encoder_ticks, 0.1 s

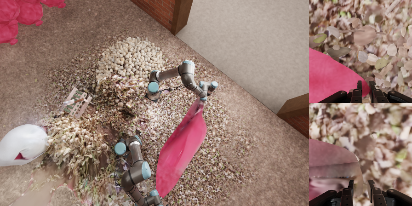R joints -71 -43 95 -137 -104 20, -573 -622 22, 0 25 -97, 0 -97 -25, 28. L joints -128 -54 101 -141 -96 -218, -570 657 109, 0 13 -99, 1 99 13, 16. Camera -276 161 1927, 12 -23 -97, -89 -46 0
1241,1556,3127,494,868,2273,28,594,1430,3194,448,960,-428,16

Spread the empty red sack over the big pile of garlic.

1241,1557,3126,493,868,2273,0,594,1430,3194,448,960,-428,0
